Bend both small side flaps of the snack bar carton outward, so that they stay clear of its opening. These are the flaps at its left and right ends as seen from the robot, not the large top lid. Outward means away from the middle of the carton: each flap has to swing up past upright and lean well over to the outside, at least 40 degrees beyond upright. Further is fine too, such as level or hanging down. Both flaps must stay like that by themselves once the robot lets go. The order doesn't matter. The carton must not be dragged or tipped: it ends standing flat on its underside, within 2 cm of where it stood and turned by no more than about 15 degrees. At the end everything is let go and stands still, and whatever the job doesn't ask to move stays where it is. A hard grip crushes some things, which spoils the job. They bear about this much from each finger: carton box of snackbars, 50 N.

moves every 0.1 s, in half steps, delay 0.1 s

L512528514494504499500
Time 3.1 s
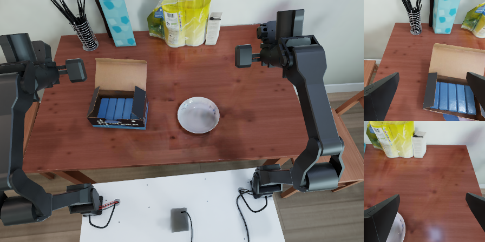C561 R562631386492560579600500510086 L407631370487566574599503514087

L547596542476510495500
L589678560456518494500
L615724549446522497500
L611714518450520499500
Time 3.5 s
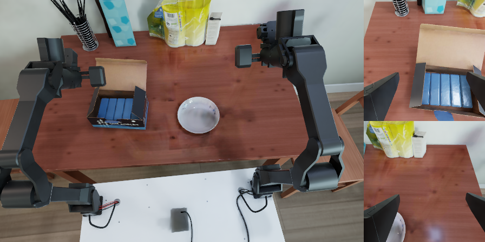C561 R562631386492560579600500510086 L420655378495580560600502504087

L577646496467514502500
L531560494488506502500
L506510499
L500496502
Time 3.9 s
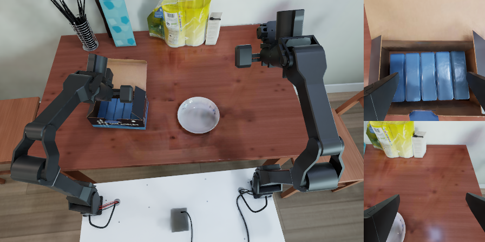C561 R562631386492560579600500510086 L433680377499590544600503495087

hold
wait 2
L499510504
L497522508
L498528512
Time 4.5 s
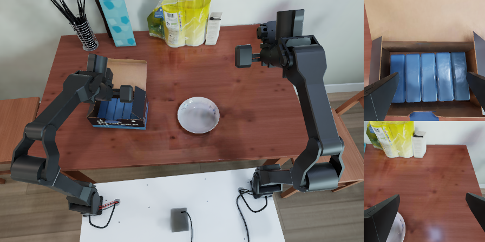C561 R562631386492560579600500510086 L433680377499590544600503496087

L499524510498500498500
L501524504
L500526500
L500532500
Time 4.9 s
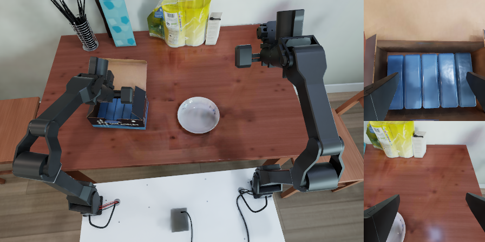C561 R562631386492560579600500510086 L432686379500590544600503496087

L502524500
L500524500
L496526499
L498530500
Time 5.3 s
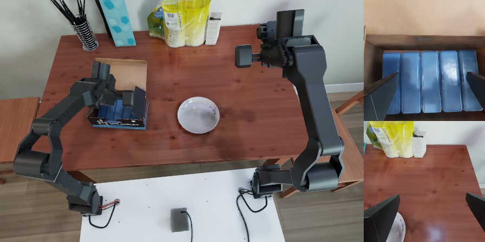C561 R562631386492560579600500510086 L432691379500590544600503496087

L498522500
L490500501
L482488500
L484486502
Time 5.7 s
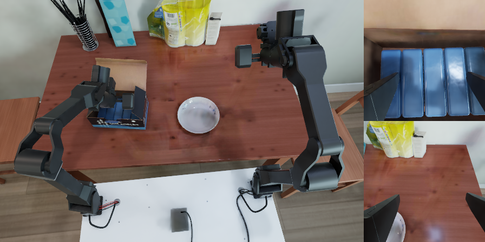C561 R562631386492560579600500510086 L431694379499590544600503496087

L486484502
L484480502
L486484500
L486486502
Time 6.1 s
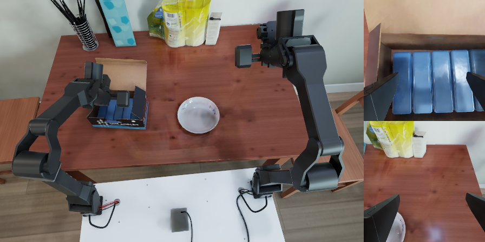C561 R562631386492560579600500510086 L427691379499590544600503496087

L480484501
L480482501
L480484501
L476488501
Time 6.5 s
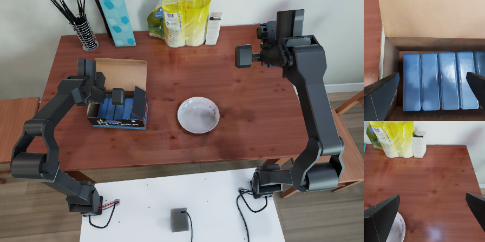C561 R562631386492560579600500510086 L423688379499590543600502496087

L475490503
L475494503
L473496503
L472496500
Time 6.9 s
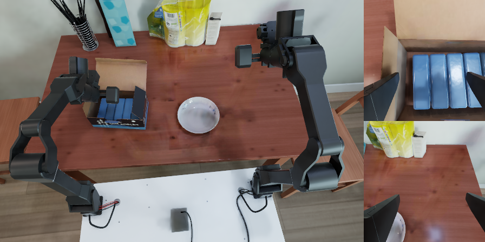C561 R562631386492560579600500510086 L418686380500590544600502496087

L482496502
L484502502
L480508501
L474510501
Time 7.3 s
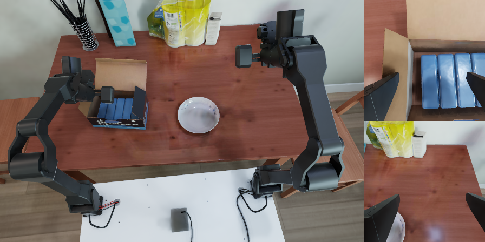C561 R562631386492560579600500510086 L413686380500590544600502496087

L475516503
L478520501
L480524501
L488516500
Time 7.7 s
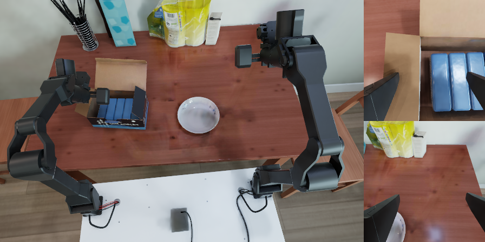C561 R562631386492560579600500510086 L408689380500590544600502496087

L508502499
L522490499
L522490499
L520494499
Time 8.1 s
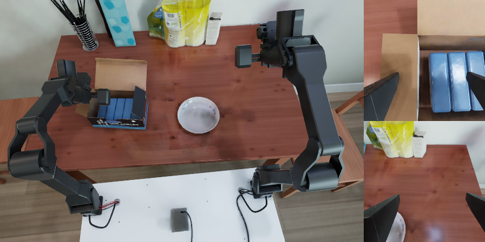C561 R562631386492560579600500510086 L410689380501590543600502495087

L525498497
L531500496
L526498499
L526504499
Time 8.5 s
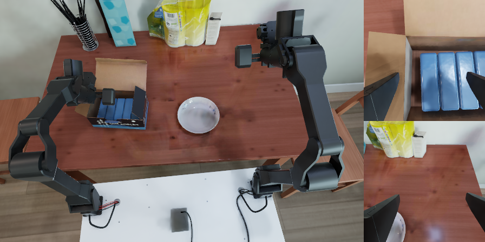C561 R562631386492560579600500510086 L415688380500590543600502495087

L526508499
L529512498
L527510497
L527512497
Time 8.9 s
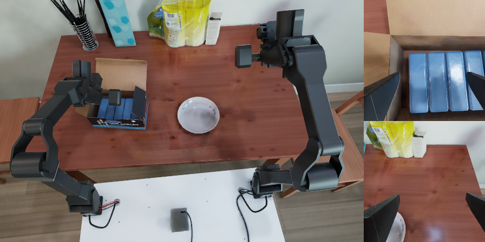C561 R562631386492560579600500510086 L420690379500590543600502495087

L529514498
L528512500
L528512500
L529514498
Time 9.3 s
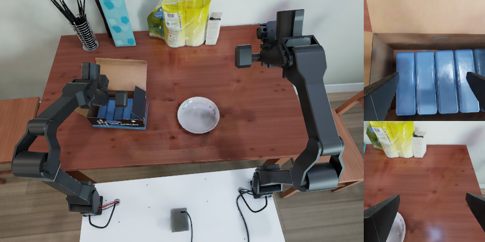C561 R562631386492560579600500510086 L426692379500590544600502495087

L527514497
L527514497
L527514497
L525514497
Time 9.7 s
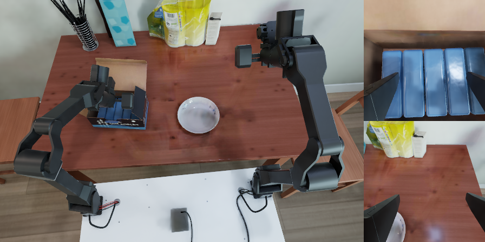C561 R562631386492560579600500510086 L431694379500590544600503495087

L522500499
L522488499
L516486500
L514484500
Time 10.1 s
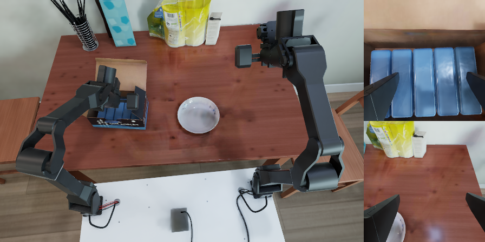C561 R562631386492560579600500510086 L436694378500590544600503495087

L516480500
L516476498
L518478498
L522480499
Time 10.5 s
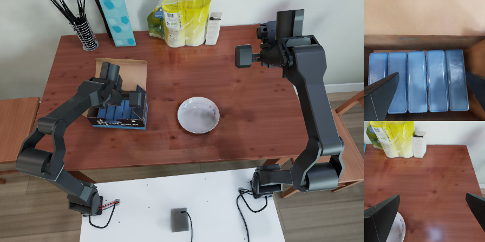C561 R562631386492560579600500510086 L439690378499590544600503495087

L522482501
L524486499
L527490497
L529492498
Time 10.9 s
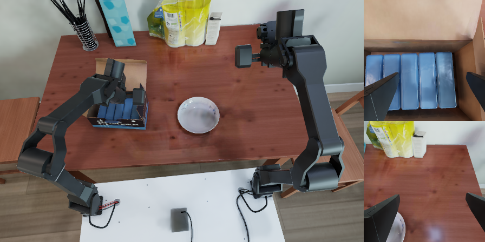C561 R562631386492560579600500510086 L443687378499590544600503495087

L520494499
L520496499
L526498499
L531498498
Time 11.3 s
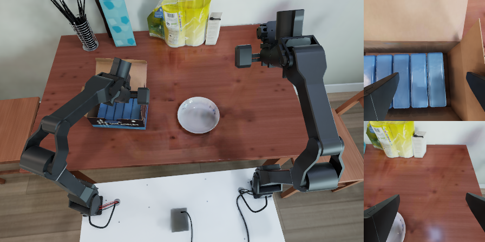C561 R562631386492560579600500510086 L448686378499590544600503495087

L518498498
L518502500
L524508499
L529510498
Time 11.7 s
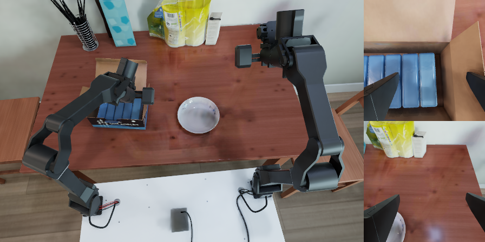C561 R562631386492560579600500510086 L452686378499590544600503495087

L518506498
L512508500
L514512500
L514516500
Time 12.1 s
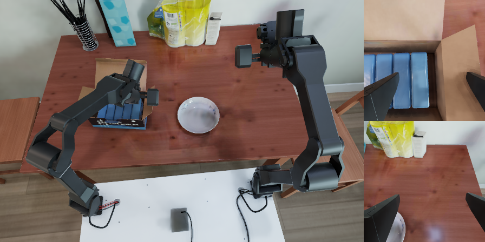C561 R562631386492560579600500510086 L456687378499590544600503495087

L514514500
L512512500
L500496500
L490482501
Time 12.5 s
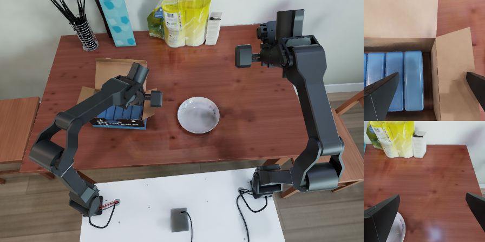C561 R562631386492560579600500510086 L458690377499590544600504495087

L492482501
L492482501
L488480500
L486476502
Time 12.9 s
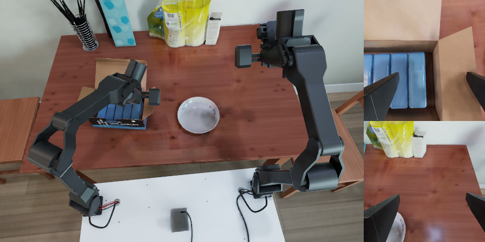C561 R562631386492560579600500510086 L456686378499590544600503496087

L492486501
L498496500
hold
hold
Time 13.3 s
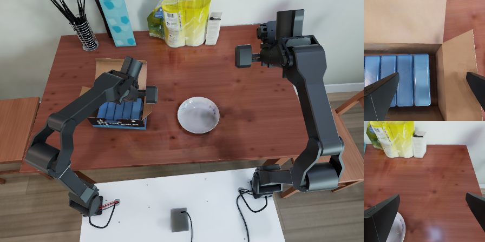C561 R562631386492560579600500510086 L454684378499590544600503496087

hold
L495488491
L479458473
L464426449
L455408432
L455418430
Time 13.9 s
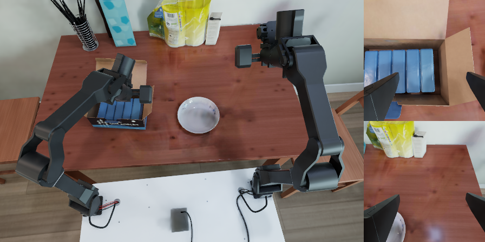C561 R562631386492560579600500510086 L450673371499590544600503496087

L468448449
L487480478
L499496496
hold
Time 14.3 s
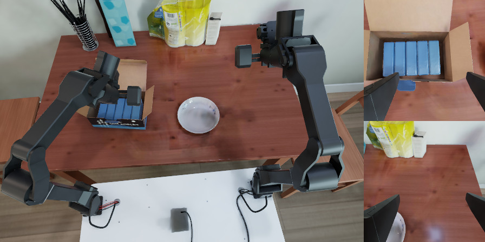C561 R562631386492560579600500510086 L445664363499590544600503496087

hold
hold
hold
hold
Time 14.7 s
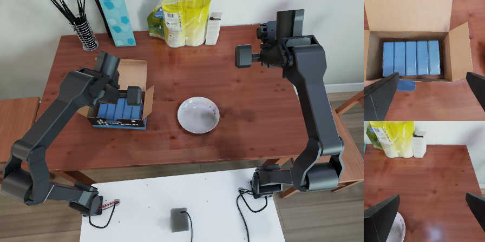C561 R562631386492560579600500510086 L445664363499590544600503496087

hold
hold
hold
hold
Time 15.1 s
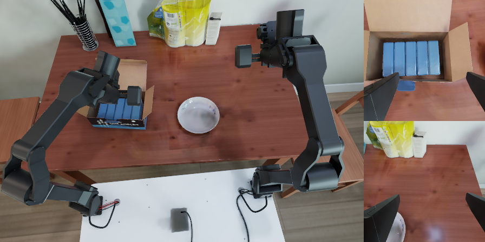C561 R562631386492560579600500510086 L445664363499590544600503496087

hold
hold
hold
hold
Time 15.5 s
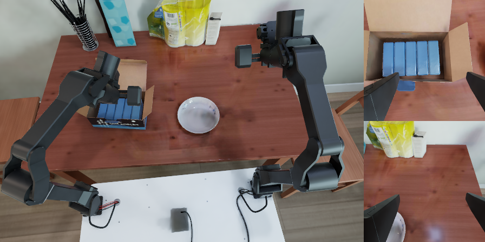C561 R562631386492560579600500510086 L445664363499590544600503496087

done
